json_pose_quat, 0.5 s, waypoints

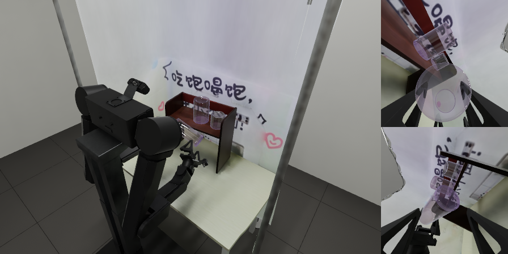R 327 -97 279, 90 33 28, 35 -18 -92, 93. L 369 39 332, 91 -39 14, -29 -38 88, 65. Camera -409 -674 1050, 64 52 -56, 63 -77 0
{"right": {"position": [0.327, -0.097, 0.279], "rotation": [0.580, -0.538, 0.267, -0.551], "gripper": 0.093}, "left": {"position": [0.369, 0.039, 0.332], "rotation": [0.511, 0.620, 0.220, 0.554], "gripper": 0.065}}

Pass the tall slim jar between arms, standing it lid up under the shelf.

{"right": {"position": [0.315, -0.066, 0.262], "rotation": [0.640, -0.491, 0.291, -0.515], "gripper": 0.087}, "left": {"position": [0.365, 0.035, 0.297], "rotation": [0.580, 0.565, 0.255, 0.528], "gripper": 0.024}}
